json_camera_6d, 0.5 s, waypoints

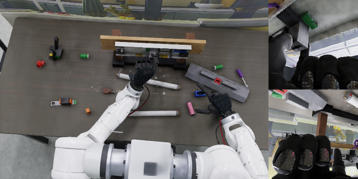R 329 41 1169, -65 -4 75, -5 100 1, 91, tips -53 -98 202, -43 -216 199, 2 -128 109, 15 -127 98, 24 -125 89. L 82 -147 1121, 53 -74 42, 3 -48 -88, 24, tips -12 143 190, -6 170 186, -18 123 105, -6 123 93, 0 126 80. Camera 1253, 1 -34 -94
{"right": {"position": [0.329, 0.041, 1.169], "rotation": [0.754, 0.025, 0.656, -0.046, 0.999, 0.015], "gripper": 0.091, "thumb": [-0.053, -0.098, 0.202], "index": [-0.043, -0.216, 0.199], "middle": [0.002, -0.128, 0.109], "ring": [0.015, -0.127, 0.098], "little": [0.024, -0.125, 0.089]}, "left": {"position": [0.082, -0.147, 1.121], "rotation": [-0.846, -0.479, 0.234, 0.027, -0.477, -0.878], "gripper": 0.024, "thumb": [-0.012, 0.143, 0.190], "index": [-0.006, 0.170, 0.186], "middle": [-0.018, 0.123, 0.105], "ring": [-0.006, 0.123, 0.093], "little": [0.000, 0.126, 0.080]}}

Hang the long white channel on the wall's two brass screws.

{"right": {"position": [0.330, 0.041, 1.170], "rotation": [0.754, 0.025, 0.656, -0.046, 0.999, 0.015], "gripper": 0.091, "thumb": [-0.053, -0.098, 0.202], "index": [-0.043, -0.216, 0.199], "middle": [0.002, -0.128, 0.109], "ring": [0.015, -0.127, 0.098], "little": [0.024, -0.125, 0.089]}, "left": {"position": [0.082, -0.151, 1.122], "rotation": [-0.846, -0.478, 0.236, 0.027, -0.479, -0.877], "gripper": 0.000, "thumb": [-0.013, 0.143, 0.190], "index": [-0.006, 0.170, 0.186], "middle": [-0.018, 0.123, 0.105], "ring": [-0.006, 0.123, 0.093], "little": [0.000, 0.126, 0.080]}}
